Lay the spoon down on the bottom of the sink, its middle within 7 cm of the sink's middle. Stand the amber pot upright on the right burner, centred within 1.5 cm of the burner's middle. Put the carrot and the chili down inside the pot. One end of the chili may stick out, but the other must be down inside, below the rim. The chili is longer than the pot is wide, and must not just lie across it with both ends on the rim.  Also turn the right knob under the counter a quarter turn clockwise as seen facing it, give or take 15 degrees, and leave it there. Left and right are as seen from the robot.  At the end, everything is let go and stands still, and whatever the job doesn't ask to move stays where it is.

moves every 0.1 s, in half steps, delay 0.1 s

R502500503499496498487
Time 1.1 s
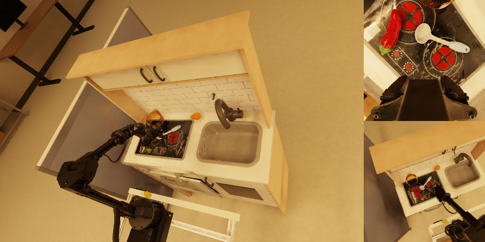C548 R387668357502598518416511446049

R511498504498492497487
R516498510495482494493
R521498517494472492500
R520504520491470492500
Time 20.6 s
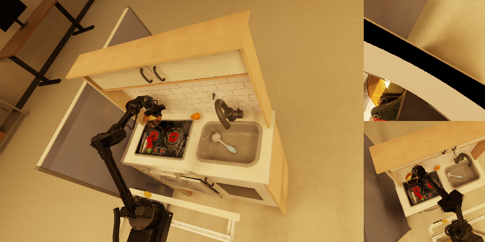C548 R380675398487596523403492478006

hold
R505504493
R510508487
R526504475
R542506462501502502495
R550500453
R560500447
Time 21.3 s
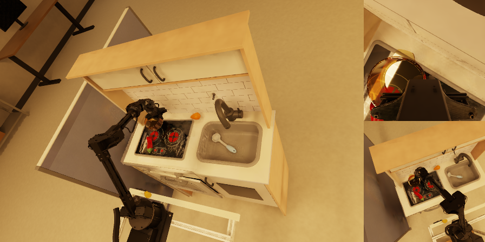C548 R383676392487597522403493477006

R543500464
R539500462
R546502451
R542502457
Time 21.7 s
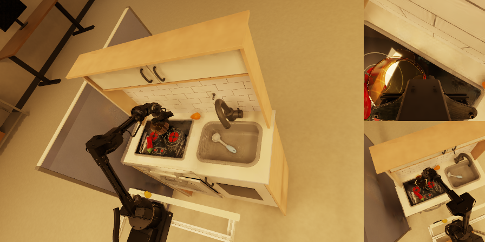C548 R392676383487597523403492477006

R544506463
R537510463
R533510464
R526508475
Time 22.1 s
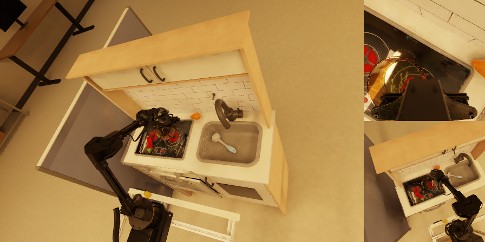C548 R399677376487597523403492477006

R519512482
R515516486
R511518489498502501495
R511516489
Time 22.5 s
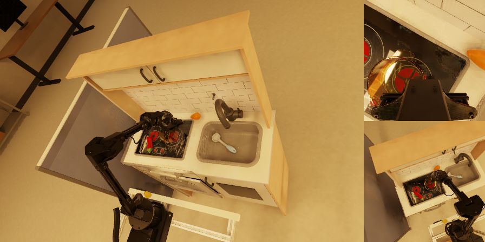C548 R402678373487596523403492478006

R510518490
R508518491
R504520492
R504522492
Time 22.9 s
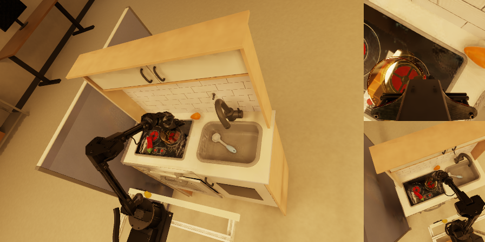C548 R403679372488596524403493478006

R503520495497502502517
R503516495497502502517
R503514495497502502512
R502516493
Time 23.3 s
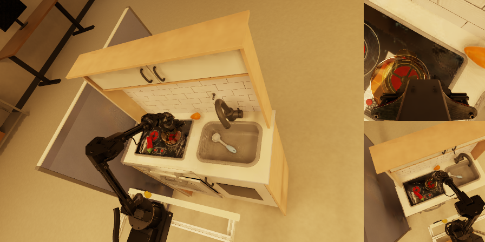C548 R403679372488596525403493478021

R505516493
R502516493
R502512496
R500508497
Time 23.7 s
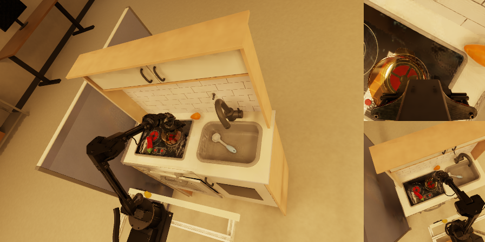C548 R404680372487596524403492479021

hold
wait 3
R500488500
R500476500
R509448508502498496500
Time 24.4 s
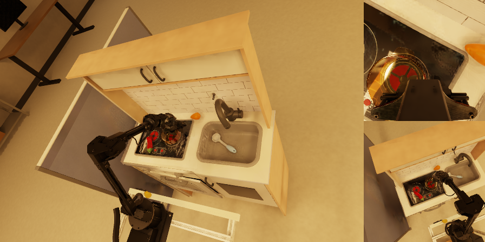C548 R403681371487596523403492479021

R517424515504496492500
R539430528505488486528
R556446532502480480528
R566472532498480478515
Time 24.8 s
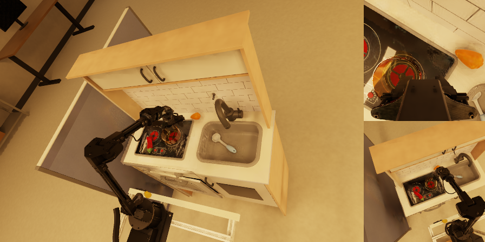C548 R407672374490597521404496473040

R562486530498482478500
R542502521496488485500
R531510514497490490500
R528510513497488490500
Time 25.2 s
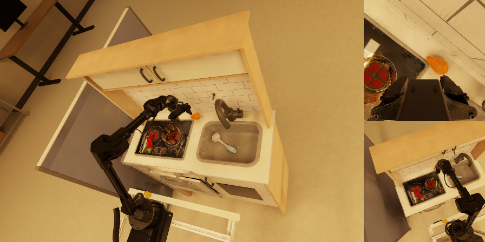C548 R418669380499598522407508463048

R527514512497490490500
R523512510498494491500
R519508508499494493500
R515504506498496494500
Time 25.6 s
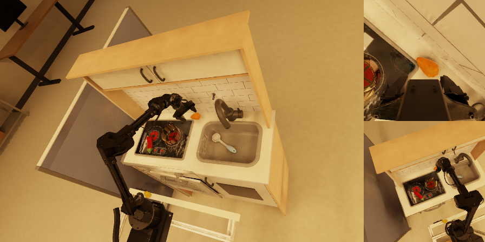C548 R422671382503598521410512458048

R512508503
R507512502499498496500
R507514499
R506512498
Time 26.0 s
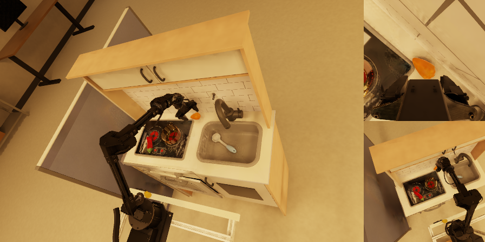C548 R423673384505598521411513457048

R504508499
R502504499
R502500499
R502500499
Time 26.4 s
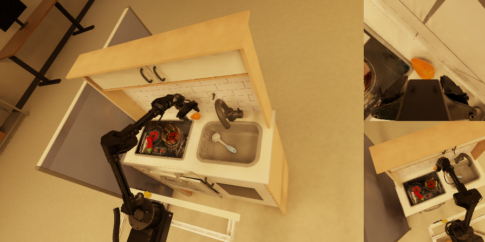C548 R424674384505598521411514457048

hold
R504504499
R504510499
R503526500
R504538502
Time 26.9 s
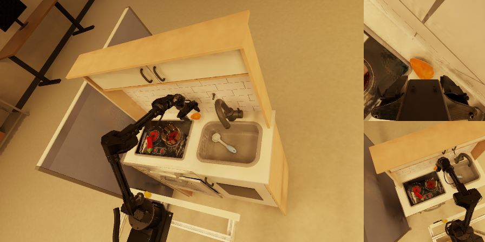C548 R424675384506597522411515456048

R502542503
R503538508
R502526506
R501516504
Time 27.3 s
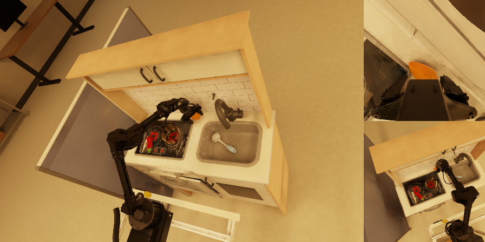C548 R425683384505598520411514456048

R501506502502498499470
R502500503502498499470
R500502500500500500482
R499502498500500500487
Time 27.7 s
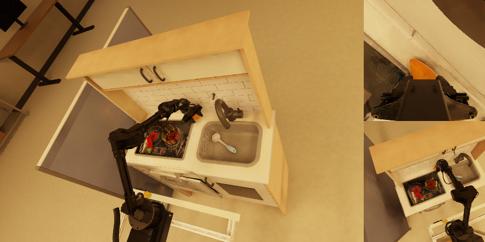C548 R425684385506598521412515456032

R499502498498500501487
R500500500500500500487
R499490496
R498476494
R495450487498500501490
R491432476494500502490
R496432485
R502438496506500498490
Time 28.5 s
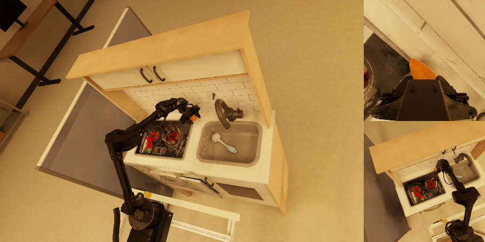C548 R424679382504599517411511455032

R500466497
R502478499
R500482500
R498484501
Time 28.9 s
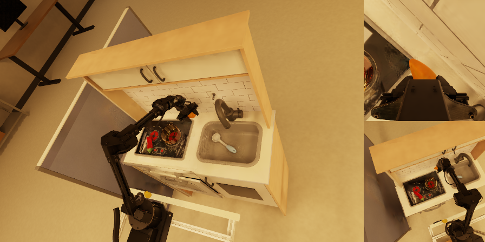C548 R424675381504598518411512455032

R500484500
R500484500
R501486502
R500492500
hold
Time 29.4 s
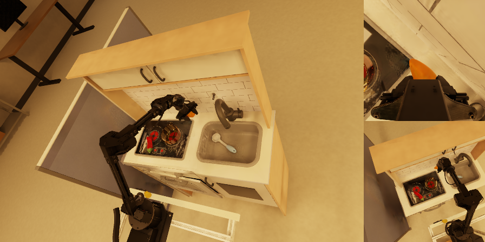C548 R424673381504598519411512455032

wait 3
R494496499500502500490
R486494498498504501490
R467492490494510502490
R451492483492514503490
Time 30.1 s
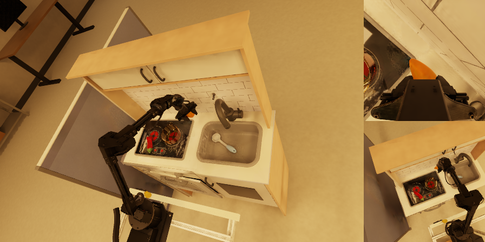C548 R423672380504598518410511457032

R441492477491514505490
R434494478490514503490
R435498475490516503490
R433498473490518503490
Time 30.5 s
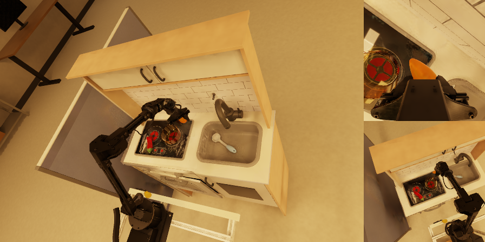C548 R414671375503599510405506469032

R432500472488518504490
R433502473489516506490
R456502486494508502490
R468516492497506502490
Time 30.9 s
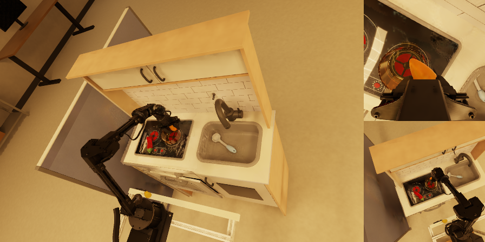C548 R402671369500600502402501481032

R471528492495508504490
R471532492495508504490
R476526499
R484526500
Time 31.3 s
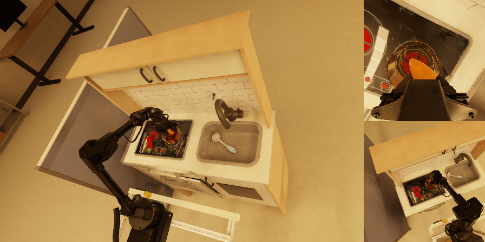C548 R399674367500600500401500485032

R491528502
R492530499
R490530497
R490530497
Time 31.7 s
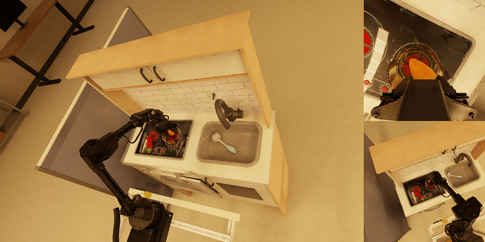C548 R399676367500600502401500485032

R492530499
R492530499
R490526497496502501514
R493520498496502501510
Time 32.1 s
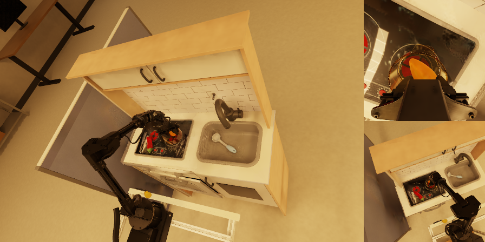C548 R398679367500600501401500485033

R490518497497502502505
R492516499
R492514499
R490516497
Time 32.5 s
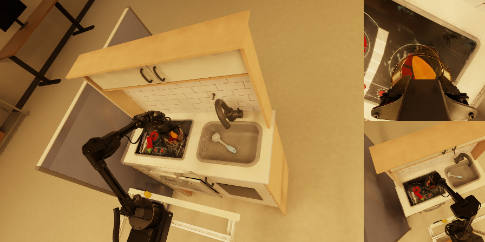C548 R398679367500600501401500486041

R494512499
R496506501
hold
hold
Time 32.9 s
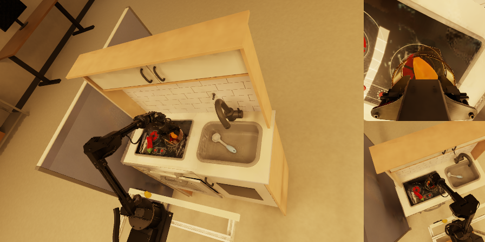C548 R398681367499600500401499486041

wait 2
R500492500
R500482500
R501464504502500499500
R502446509504500499500
R485448504512500499500
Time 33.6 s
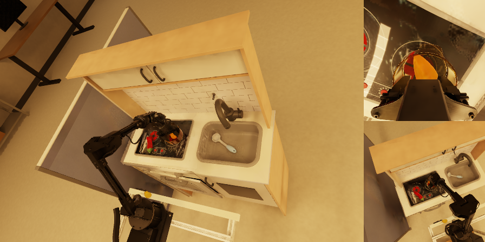C548 R397680366498600496401498486041

R468448498518500501500
R443462489521500501500
R432478485524500501500
R447484488518496501500
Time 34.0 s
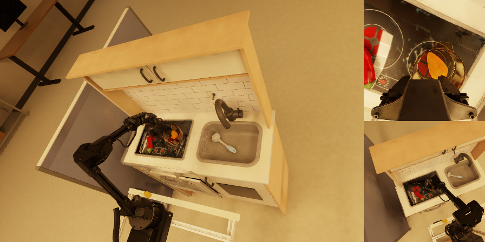C548 R390674365498600507401499488041

R447484488518496501500
R441484490523500500500
R453486489517498502500
R459486489516494500500
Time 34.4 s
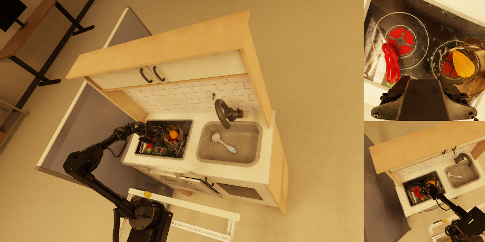C548 R379674362497598518401499489041

R463488491517498499500
R461490492514496499500
R473488495512494499500
R482490496510496500500
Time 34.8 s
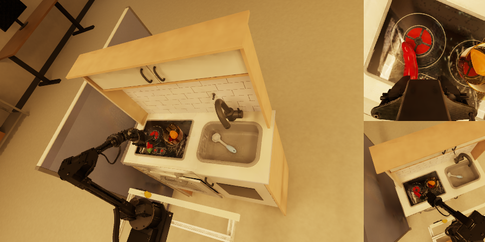C548 R371674360496597526401498489041

R483490498510498500500
R483490498509496498500
R486490498509496498500
R487490500507496499500
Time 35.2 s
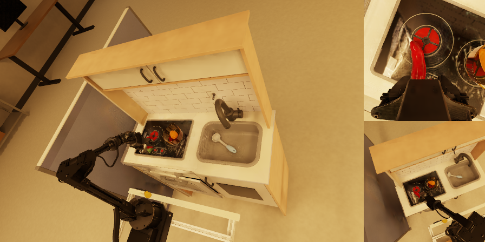C548 R368674360495595529401498489041

R490494497507496499500
R493498498506498498500
R494496499
R497492502
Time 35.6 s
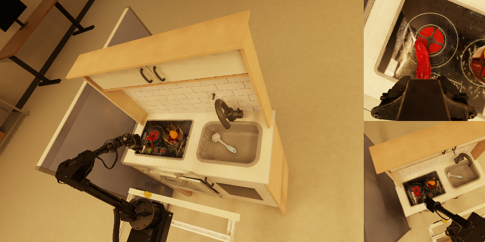C548 R366675359495595531401499490041

R501492502
R502494503
R501492502
R501492502
R501494502
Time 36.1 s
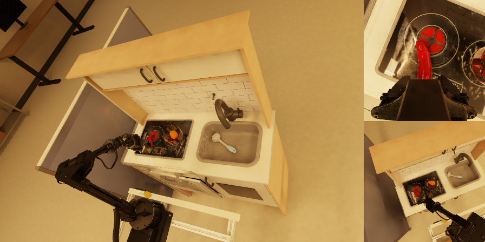C548 R366675359496595532401499489041

R501494502
R500496503
hold
hold
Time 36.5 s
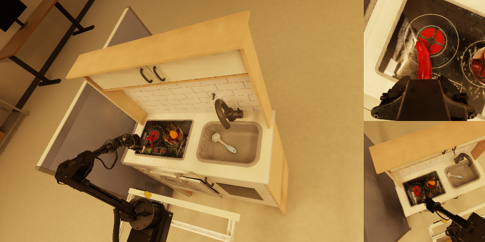C548 R366675359496595532401499488041

hold
R500504500
R498510501
R497524502
R495538504
R499546498
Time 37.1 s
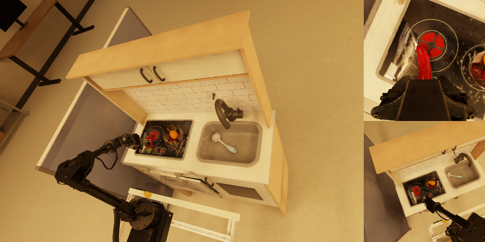C548 R365675361495593537401499488041

R501552492492500499500
R501540492492500499500
R503532490492500499500
R502522493494500499470
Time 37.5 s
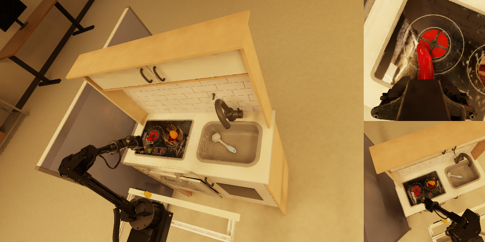C548 R365680361495593536401499488041

R502516493494502499470
R502514493494500499483
R503516495494502499490
R503514495494502499491
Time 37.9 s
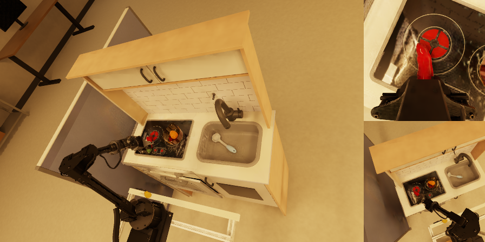C548 R365681361495593536401499488020

R502514493494500499491
R501506494
R502496496
R500474503500500500490
R499454506
R499440506
R496434511507500502490
R495442514510500503490
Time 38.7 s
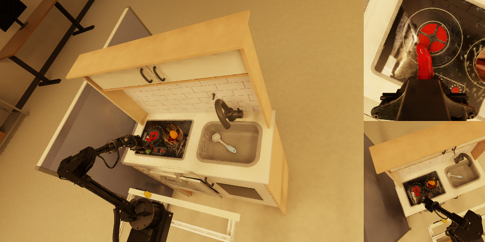C548 R365677359496595530401500488020

R496458508508500504490
R497472505507500502490
R498480507
R498484507
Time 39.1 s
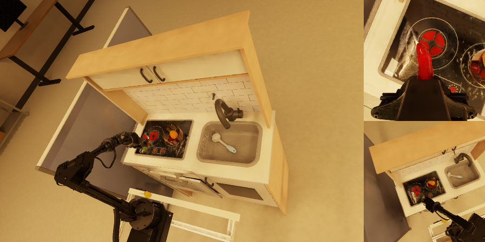C548 R365672360496595532401499488020

R498484504
R499484506
R497484505
R498488504
R498494501
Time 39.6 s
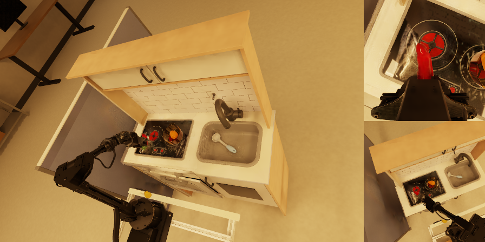C548 R365671360495594533401499488020

R498496501
hold
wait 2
R503492500
R504486499497500500490
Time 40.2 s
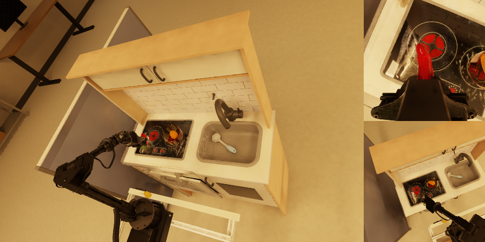C548 R365670360495594534401499488020

R515476503493500498490
R526472507490500497490
R533480507485498497490
R543492507478498494490
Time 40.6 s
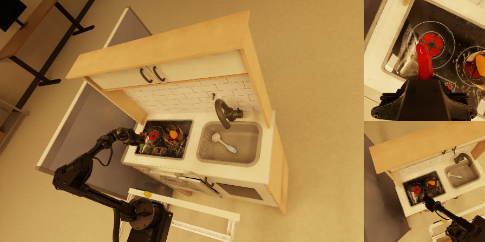C548 R366666360496596527401501484020

R549496507477498493490
R552500508475498491490
R553506506471496492490
R556512507469494489490
